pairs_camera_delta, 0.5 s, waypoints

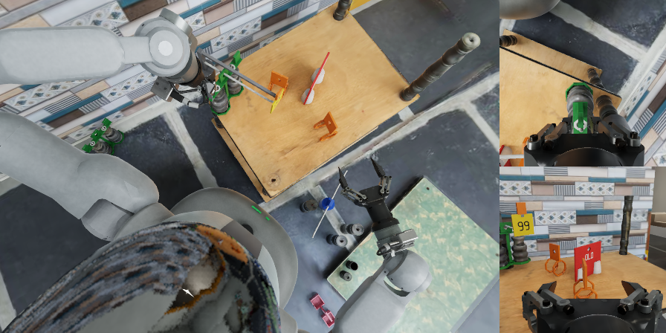R 300 -8 778, -28 -89 37, 96 -28 7, 97. L -114 -212 771, 14 -1 99, -84 -53 11, 24. Camera 1257, 0 -21 -98

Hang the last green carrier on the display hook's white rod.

R: position x=+1 y=+0 z=+0 rotation rx=-0.1 ry=+0.1 rz=+0.1 | L: position x=-40 y=+3 z=-31 rotation rx=-0.4 ry=+0.1 rz=+0.4 grip=+1
